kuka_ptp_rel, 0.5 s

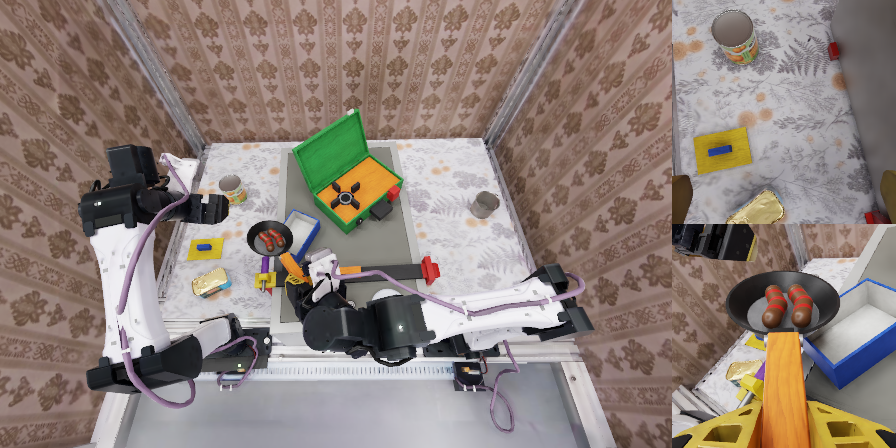R joints 95 81 74 -23 50 44, 83 94 309, 69 64 -33, 55 -77 -32, 19. L joints 11 67 89 -78 13 17, 259 330 304, 57 -8 -82, -13 -99 1, 93. Camera -108 3 845, 50 3 -87, 0 -100 -3

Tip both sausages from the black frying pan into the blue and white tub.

R: PTP_REL {A1 1.04, A2 3.12, A3 2.06, A4 -0.16, A5 1.00, A6 1.92}
R: GRIP(0.0)
